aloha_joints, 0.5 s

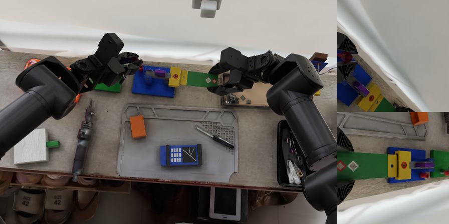R joints -47 -16 47 -44 6 6 63, 549 -74 65, 6 61 -79, 100 -9 1, 46. L joints -65 46 -93 -76 64 14 -13, 585 160 118, 49 -55 -67, -75 -66 0, 13. Camera 155 48 1155, 26 1 -97, 4 -100 0
[-1.143, 0.810, -1.619, -1.322, 1.113, 0.245, -0.232, 0.13, -0.824, -0.281, 0.827, -0.772, 0.102, 0.098, 1.100, 0.48]

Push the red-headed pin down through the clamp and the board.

[-1.084, 0.838, -1.547, -1.579, 1.325, 0.342, 0.237, 0.00, -0.830, -0.246, 0.835, -0.764, 0.110, 0.122, 1.084, 0.00]
